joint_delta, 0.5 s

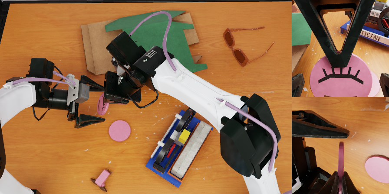R joints 45 123 106 -48 -28 50, 301 113 120, -8 59 -80, 1 -80 -59, 6. L joints -2 102 54 -34 70 81, 296 136 96, 1 -94 -35, -100 -3 3, 92. Camera -7 -6 850, 40 2 -92, 0 -100 -2

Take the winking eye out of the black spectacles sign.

R500500500500500500494 L493494507501501508483
